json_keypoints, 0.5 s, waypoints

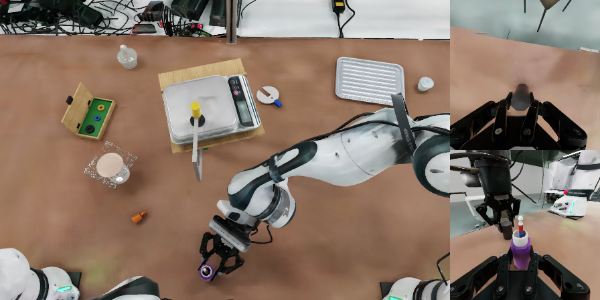R 66 60 48, -75 53 -40, 58 81 -1, 41. L -58 74 49, 0 0 -100, -17 99 0, 45. Camera 3 0 1023, 42 2 -91, 3 -100 -1
{"right": {"points": [155.6, -4.0, 95.8, 48.5, 35.3, 47.9, 83.8, 84.5, 47.5]}, "left": {"points": [-57.3, 73.1, 169.1, -63.2, 105.4, 49.2, -52.3, 41.7, 49.0]}}

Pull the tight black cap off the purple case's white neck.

{"right": {"points": [155.7, -3.9, 95.9, 60.3, 51.7, 47.8, 72.0, 67.9, 47.6]}, "left": {"points": [-58.6, 74.0, 179.9, -65.7, 113.7, 60.1, -52.3, 35.2, 59.8]}}
